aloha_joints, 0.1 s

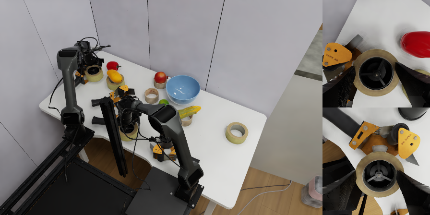R joints 73 119 -83 -4 47 18, 136 113 79, 8 19 -98, 85 -53 -4, 89. L joints 30 123 -89 -1 43 -4, 417 544 69, 24 14 -96, 56 -83 2, 88. Camera -435 -399 1144, 56 30 -77, 48 -88 1
[0.518, 2.143, -1.548, -0.016, 0.755, -0.069, 0.88, 1.272, 2.076, -1.441, -0.070, 0.822, 0.306, 0.89]

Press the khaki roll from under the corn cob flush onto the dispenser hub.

[0.519, 2.159, -1.533, -0.024, 0.786, -0.072, 0.89, 1.271, 2.081, -1.417, -0.097, 0.797, 0.311, 0.89]
